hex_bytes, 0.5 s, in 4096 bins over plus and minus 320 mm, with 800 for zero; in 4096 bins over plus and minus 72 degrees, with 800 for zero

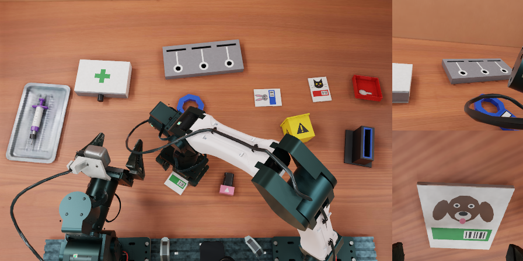R -52 864 169, -20 94 -28, 83 1 -55, 72. L -177 718 213, 25 8 97, 95 -21 -23, 96. Camera 897, -1 95 32, 100 1 0

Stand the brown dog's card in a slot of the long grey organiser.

7FD7EE82C8008008003F4800800800800800800000
